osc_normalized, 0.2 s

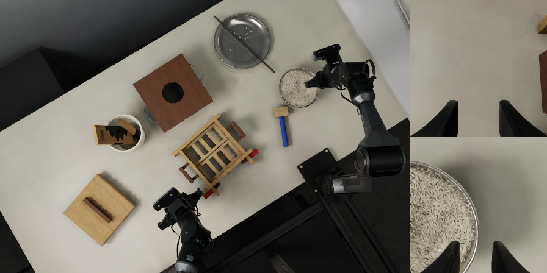R 313 -436 113, 18 -4 -98, -22 -97 0, 23. L 230 167 108, 48 9 -87, 17 -98 0, 30. Camera 247 52 1331, 8 -5 -100, -52 -86 0

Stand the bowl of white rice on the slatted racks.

[-0.003, 0.001, 0.004, 0.000, 0.000, 0.000, 0.52, 0.003, -0.001, 0.002, 0.000, 0.000, 0.000, 0.39]
